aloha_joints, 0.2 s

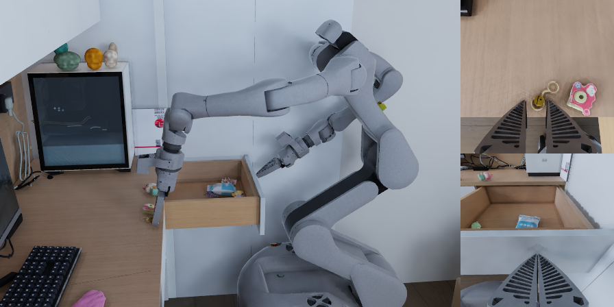R joints -132 2 3 -138 1 -1 3, 221 -243 -54, 82 0 -57, -1 -100 -1, 0. L joints -36 41 96 -62 -133 59 43, 645 264 22, 24 1 -97, -1 -100 -1, 38. Camera 561 1720 768, -10 -93 -34, -99 11 0
[-0.622, 0.715, 1.676, -1.079, -2.323, 1.030, 0.755, 0.32, -2.305, 0.039, 0.049, -2.408, 0.014, -0.013, 0.060, 0.00]

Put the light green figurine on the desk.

[-0.622, 0.715, 1.665, -1.081, -2.321, 1.026, 0.753, 0.33, -2.305, 0.039, 0.049, -2.408, 0.014, -0.013, 0.060, 0.00]
